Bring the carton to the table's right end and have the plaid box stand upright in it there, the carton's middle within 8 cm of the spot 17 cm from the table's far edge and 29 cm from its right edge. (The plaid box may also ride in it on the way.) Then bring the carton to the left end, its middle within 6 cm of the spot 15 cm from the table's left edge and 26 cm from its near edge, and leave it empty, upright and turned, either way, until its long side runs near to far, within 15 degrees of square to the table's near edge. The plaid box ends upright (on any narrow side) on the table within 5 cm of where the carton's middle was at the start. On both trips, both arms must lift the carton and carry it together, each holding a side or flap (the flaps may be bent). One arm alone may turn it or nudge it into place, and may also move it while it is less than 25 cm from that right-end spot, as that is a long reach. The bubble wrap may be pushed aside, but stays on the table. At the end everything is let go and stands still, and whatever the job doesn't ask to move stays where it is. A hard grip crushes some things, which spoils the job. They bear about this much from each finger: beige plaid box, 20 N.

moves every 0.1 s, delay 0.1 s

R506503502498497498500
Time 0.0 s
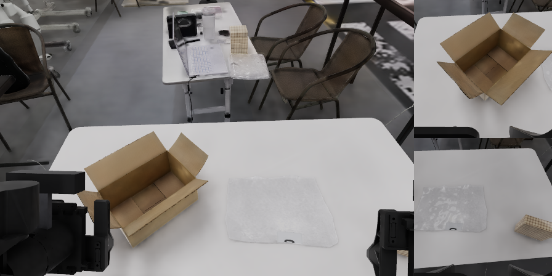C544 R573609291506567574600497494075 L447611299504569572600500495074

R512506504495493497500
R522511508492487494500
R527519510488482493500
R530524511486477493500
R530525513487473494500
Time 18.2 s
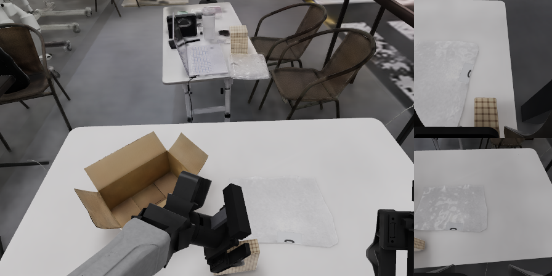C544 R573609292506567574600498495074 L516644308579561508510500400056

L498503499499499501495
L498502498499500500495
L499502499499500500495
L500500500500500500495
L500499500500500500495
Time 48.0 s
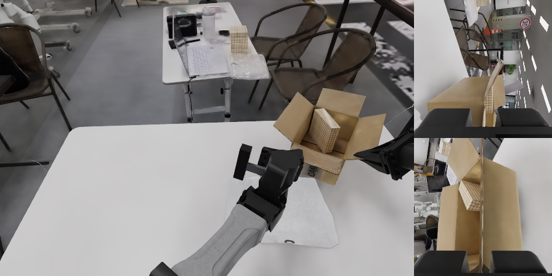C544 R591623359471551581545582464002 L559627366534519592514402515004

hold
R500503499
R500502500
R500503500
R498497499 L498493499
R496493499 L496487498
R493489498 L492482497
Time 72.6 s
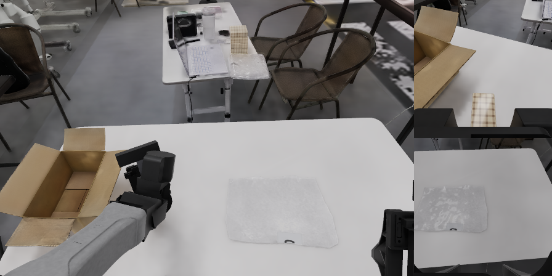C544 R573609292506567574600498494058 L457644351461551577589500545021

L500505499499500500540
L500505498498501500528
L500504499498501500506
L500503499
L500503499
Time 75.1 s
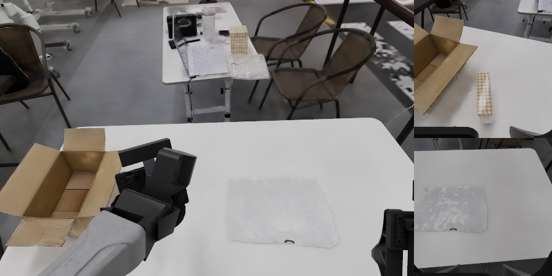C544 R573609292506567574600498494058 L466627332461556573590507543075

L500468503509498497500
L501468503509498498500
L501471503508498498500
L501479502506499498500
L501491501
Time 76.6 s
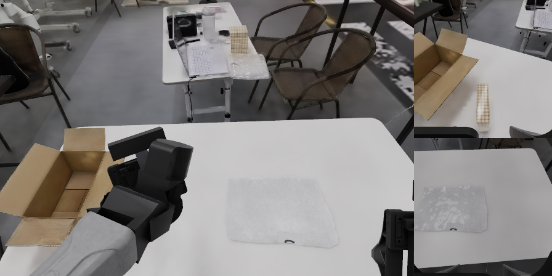C544 R573609292506567574600498494058 L466618333461551577589500545075

L500504500
L500504500
L500504499
L500504500
L500504499
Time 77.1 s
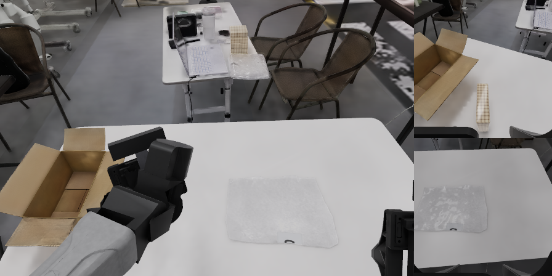C544 R573609292506567574600498494058 L466618333461551577589500545075

L500504499
L500504500
L500504500
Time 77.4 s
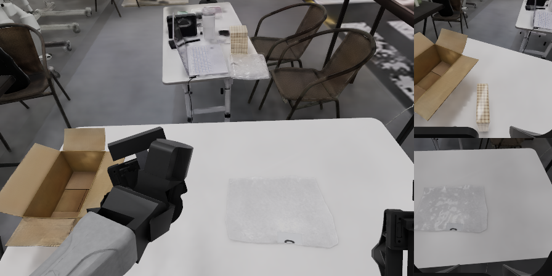C544 R573609292506567574600498494058 L466618333461551577589500545075

L500504500
L500504500
done
